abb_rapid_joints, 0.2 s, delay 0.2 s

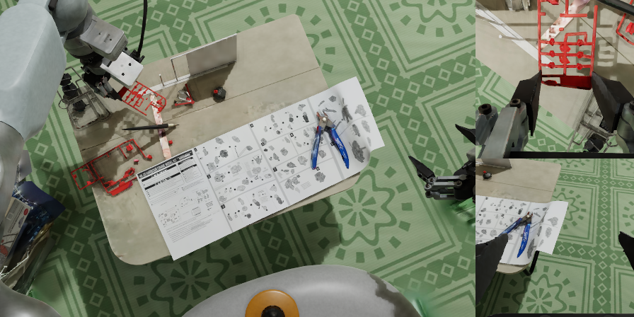R joints -107 80 72 136 12 -35 -46, 302 -327 198, 78 23 -59, 28 -96 0, 92. L joints -24 -73 83 -42 -17 -27 71, 585 140 76, -16 -13 -98, -65 76 1, 44. Camera 174 47 1138, 20 -6 -98, -29 -96 0
T_ROB_R: MoveAbsJ [-107.1,79.8,72.5,136.2,11.7,-35.0,-45.8], vmax, fine, tool0;
T_ROB_R: g_MoveTo 92.2;
T_ROB_L: MoveAbsJ [-24.5,-73.0,83.4,-41.8,-17.4,-27.4,71.5], vmax, fine, tool0;
T_ROB_L: g_MoveTo 43.8;

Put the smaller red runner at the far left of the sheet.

T_ROB_L: MoveAbsJ [-29.5,-60.5,83.1,-73.2,-19.4,0.2,65.7], vmax, fine, tool0;
T_ROB_L: g_MoveTo 37.9;
